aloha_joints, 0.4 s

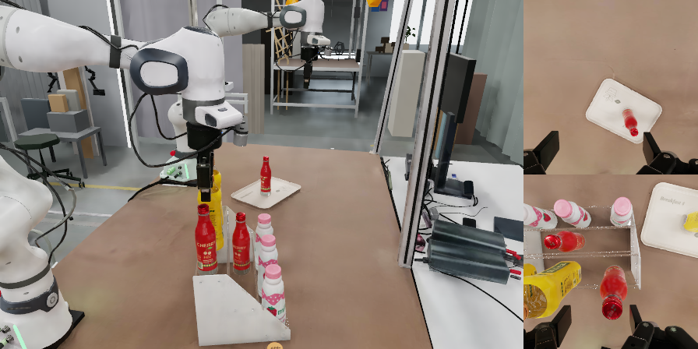R joints 11 -18 4 -121 3 101 -1, 431 -392 403, -3 3 -100, 27 -96 -4, 67. L joints 2 7 -3 -79 -1 83 -3, 574 525 493, -4 -4 -100, 4 -100 4, 88. Camera 712 -1128 778, -18 90 -39, 98 20 0
[0.032, 0.121, -0.048, -1.373, -0.026, 1.449, -0.046, 1.00, 0.197, -0.319, 0.068, -2.112, 0.055, 1.761, -0.009, 0.76]

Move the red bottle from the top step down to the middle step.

[0.032, 0.121, -0.048, -1.373, -0.026, 1.449, -0.046, 1.00, 0.182, -0.365, 0.075, -2.161, 0.027, 1.792, -0.038, 0.76]
